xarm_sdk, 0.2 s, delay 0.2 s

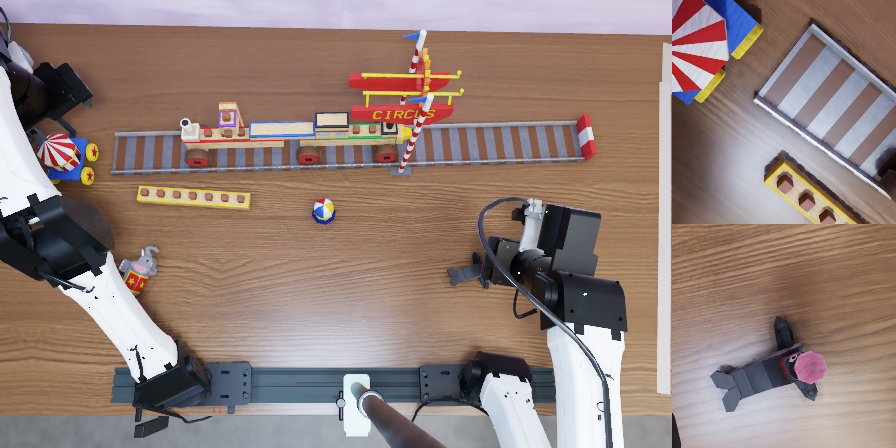R 206 -282 167, 42 -6 -91, -16 -99 -1, 70. L 425 452 208, 17 2 -99, 64 -77 9, 90. Camera 40 21 912, 28 -2 -96, 0 -100 2
right.set_servo_cartesian([206.1, -282.2, 167.0, -179.4, -24.8, -9.6])
right.set_gripper_position(622)
left.set_servo_cartesian([425.4, 452.2, 207.6, 174.7, -8.3, 40.5])
left.set_gripper_position(795)

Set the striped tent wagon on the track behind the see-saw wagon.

right.set_servo_cartesian([206.2, -282.1, 167.1, -179.4, -24.8, -9.5])
left.set_servo_cartesian([415.9, 509.4, 182.5, 178.1, -9.5, 43.6])
left.set_gripper_position(800)
